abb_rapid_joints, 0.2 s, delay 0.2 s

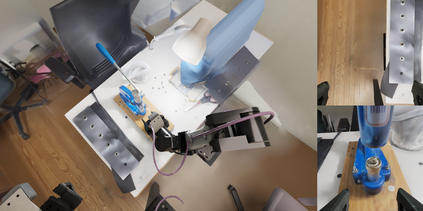R joints 49 97 17 52 53 23, 302 -84 90, 95 -11 -29, -12 -99 0, 50. L joints 13 74 91 -78 6 11, 278 277 313, 49 1 -87, 1 -100 -1, 90. Camera 155 1 762, 22 -23 -95, -73 -68 0
T_ROB_R: MoveAbsJ [49.4,96.8,16.5,52.1,52.7,22.7], vmax, fine, tool0;
T_ROB_R: g_MoveTo 49.6;
T_ROB_L: MoveAbsJ [13.0,74.3,90.7,-78.0,5.6,11.3], vmax, fine, tool0;
T_ROB_L: g_MoveTo 89.6;

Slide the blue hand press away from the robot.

T_ROB_R: MoveAbsJ [49.7,96.6,16.7,51.7,54.1,22.4], vmax, fine, tool0;
T_ROB_R: g_MoveTo 48.5;
